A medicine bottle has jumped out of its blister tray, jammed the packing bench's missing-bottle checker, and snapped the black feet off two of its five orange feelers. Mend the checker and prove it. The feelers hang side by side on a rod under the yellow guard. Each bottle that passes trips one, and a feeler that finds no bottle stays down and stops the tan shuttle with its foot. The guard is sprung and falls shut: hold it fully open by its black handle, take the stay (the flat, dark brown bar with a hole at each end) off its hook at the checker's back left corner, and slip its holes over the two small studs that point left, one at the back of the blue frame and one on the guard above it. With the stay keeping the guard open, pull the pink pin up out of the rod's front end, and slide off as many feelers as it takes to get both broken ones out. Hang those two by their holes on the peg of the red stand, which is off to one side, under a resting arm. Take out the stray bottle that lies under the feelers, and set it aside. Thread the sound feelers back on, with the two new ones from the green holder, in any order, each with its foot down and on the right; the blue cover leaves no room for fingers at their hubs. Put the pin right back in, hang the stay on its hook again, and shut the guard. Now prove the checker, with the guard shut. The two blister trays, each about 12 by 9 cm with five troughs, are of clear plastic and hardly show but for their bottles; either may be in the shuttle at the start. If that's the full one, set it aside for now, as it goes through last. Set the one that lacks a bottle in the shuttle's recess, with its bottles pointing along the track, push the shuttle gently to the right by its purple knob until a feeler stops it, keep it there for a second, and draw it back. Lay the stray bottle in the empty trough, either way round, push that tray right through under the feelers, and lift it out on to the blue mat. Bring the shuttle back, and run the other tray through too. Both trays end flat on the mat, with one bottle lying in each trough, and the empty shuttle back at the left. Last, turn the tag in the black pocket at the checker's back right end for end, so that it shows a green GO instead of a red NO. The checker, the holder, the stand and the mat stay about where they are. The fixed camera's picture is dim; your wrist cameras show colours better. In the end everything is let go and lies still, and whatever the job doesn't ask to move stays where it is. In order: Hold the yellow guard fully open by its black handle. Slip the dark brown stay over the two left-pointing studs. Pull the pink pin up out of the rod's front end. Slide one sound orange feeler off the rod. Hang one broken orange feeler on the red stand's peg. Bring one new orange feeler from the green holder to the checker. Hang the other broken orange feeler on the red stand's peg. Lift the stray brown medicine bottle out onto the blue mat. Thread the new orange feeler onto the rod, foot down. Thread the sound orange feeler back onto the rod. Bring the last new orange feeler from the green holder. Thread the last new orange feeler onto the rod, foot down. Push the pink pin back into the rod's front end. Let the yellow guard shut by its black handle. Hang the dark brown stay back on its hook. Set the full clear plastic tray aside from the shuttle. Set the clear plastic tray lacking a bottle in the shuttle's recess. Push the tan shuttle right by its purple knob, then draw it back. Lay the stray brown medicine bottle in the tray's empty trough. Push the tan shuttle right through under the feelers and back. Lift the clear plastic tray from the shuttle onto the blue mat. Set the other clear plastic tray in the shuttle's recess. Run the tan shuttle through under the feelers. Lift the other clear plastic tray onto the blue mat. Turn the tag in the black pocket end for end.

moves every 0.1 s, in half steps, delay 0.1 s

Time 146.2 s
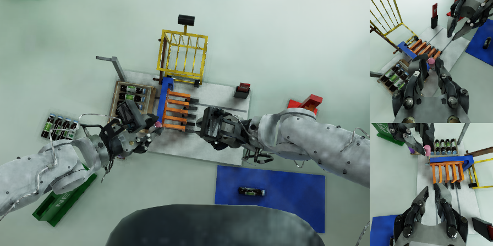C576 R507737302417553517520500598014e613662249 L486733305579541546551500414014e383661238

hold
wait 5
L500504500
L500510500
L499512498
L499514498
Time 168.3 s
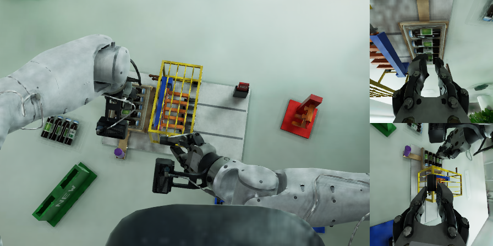C576 R493721291437557553514442580021e609664252 L460741323500600500401500516014e421631273

R496520485
R497508493
R497502497
R497502497
hold
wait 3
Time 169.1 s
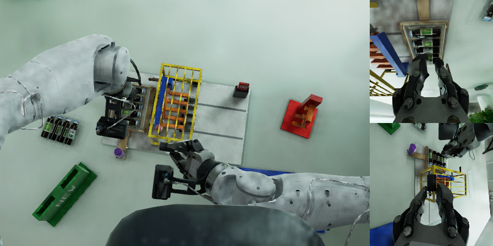C576 R493725289437558552514442581021e608666252 L460741323500600500401500516014e421631273

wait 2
R497498499500500500520 L500500500500500500540
R497498499500500500520 L500500500500500500540
R500498500501500502514 L500500500500500500540
L500500500500500500540
R503500503 L500500500500500500540
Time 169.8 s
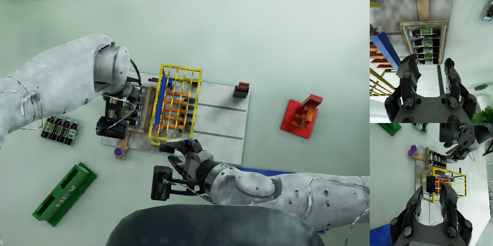C576 R492725288436557552513442580039e608666252 L460741323500600500401500516064e421631273

R503500503 L500500500500500500532
R505500502 L500500500500500500516
R505500502 L500500500500500500506
R503500503
hold
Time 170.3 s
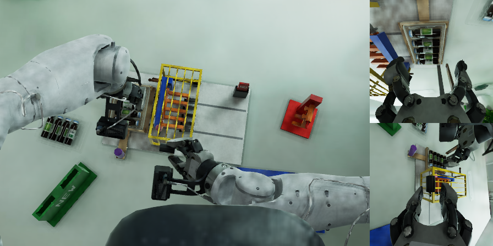C576 R492725288436557552514442580039e609666251 L460741323500600500401500516103e421631273

hold
R533484479497502497500 L508528499
R564466457493502494500 L516554497
R582494454480504485500 L521564493
R587530460469508474500 L517558495
R587548469468510470500 L510544498
R584546473468508470500 L505536496
